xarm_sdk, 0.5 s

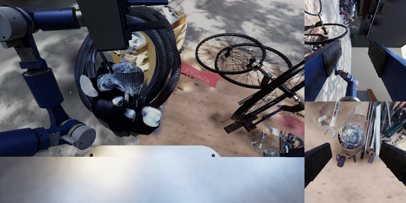R 277 -727 123, 19 -6 -98, -27 -96 1, 82. L 477 -19 742, 12 -99 0, 0 0 100, 45. Base. Camera 120 2 918, 54 0 -84, 0 -100 0
right.set_servo_cartesian([276.9, -727.4, 122.8, 179.4, -11.4, -15.7])
right.set_gripper_position(806)
left.set_servo_cartesian([477.0, -18.8, 741.7, 90.0, 0.1, 6.8])
left.set_gripper_position(443)
base.move(0.0, 0.0, 0.0)

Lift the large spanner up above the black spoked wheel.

right.set_servo_cartesian([306.9, -724.8, 59.2, 180.1, -5.4, -8.7])
right.set_gripper_position(791)
left.set_servo_cartesian([476.9, -18.7, 741.5, 90.1, 0.1, 6.8])
left.set_gripper_position(440)
base.move(-0.1, 0.0, 0.0)
